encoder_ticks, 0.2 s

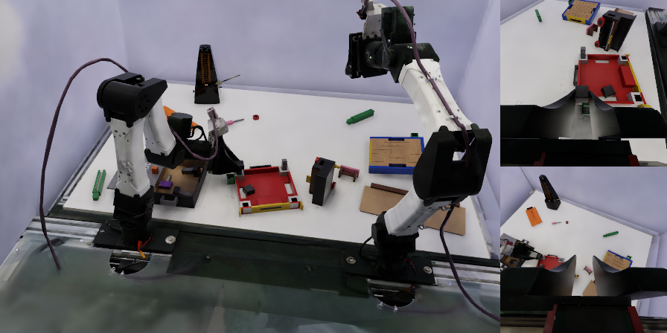R joints 15 66 79 -36 -9 -4, 329 -191 346, 84 39 -37, 43 -90 1, 34. L joints -14 97 19 57 58 17, 269 97 55, 28 -94 -20, -96 -29 2, 26. Camera -714 -79 863, 77 11 -63, 14 -99 0
2221,2796,2946,1644,1940,1999,34,1887,3152,2264,2694,2702,2237,26

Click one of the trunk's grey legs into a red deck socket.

2221,2796,2946,1644,1940,1999,35,1887,3198,2251,2770,2702,2235,10
